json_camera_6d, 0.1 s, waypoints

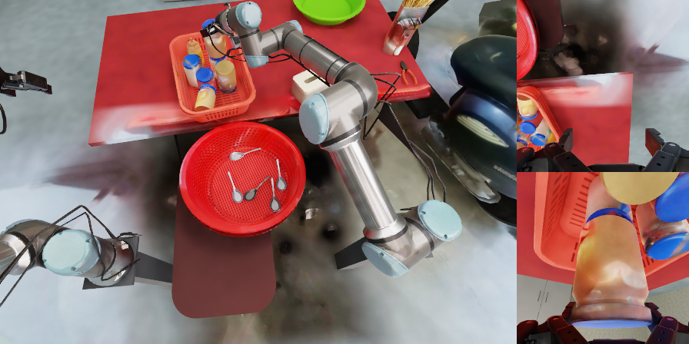R -189 -584 1054, -54 -31 78, -75 59 -28, 82. L -585 -209 678, -2 -4 100, -100 8 -1, 88. Camera 928, -1 -44 -90
{"right": {"position": [-0.189, -0.584, 1.054], "rotation": [0.377, 0.744, 0.552, -0.754, 0.592, -0.283], "gripper": 0.082}, "left": {"position": [-0.585, -0.209, 0.678], "rotation": [0.077, 0.996, 0.044, -0.997, 0.077, -0.014], "gripper": 0.088}}

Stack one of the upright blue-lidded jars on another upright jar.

{"right": {"position": [-0.191, -0.583, 1.055], "rotation": [0.379, 0.745, 0.549, -0.754, 0.593, -0.284], "gripper": 0.088}, "left": {"position": [-0.585, -0.209, 0.678], "rotation": [0.077, 0.996, 0.044, -0.997, 0.077, -0.014], "gripper": 0.088}}
